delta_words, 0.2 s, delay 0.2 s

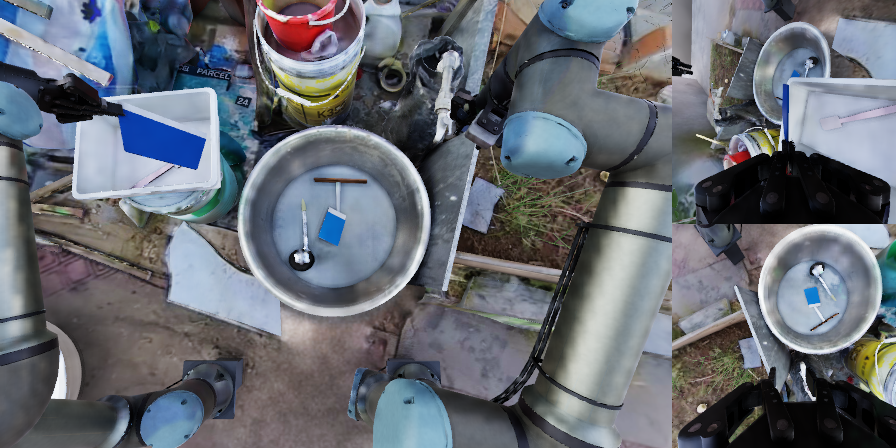R 266 561 287, 5 100 7, -82 0 57, 46. L -451 571 347, 64 74 17, -72 67 -20, 3. Camera 1202, 0 98 19, 100 0 0

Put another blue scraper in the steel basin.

R right 0 tipaway 0 close 1 L right 117 down 5 near 32 cw 8 tipright 1 close 3
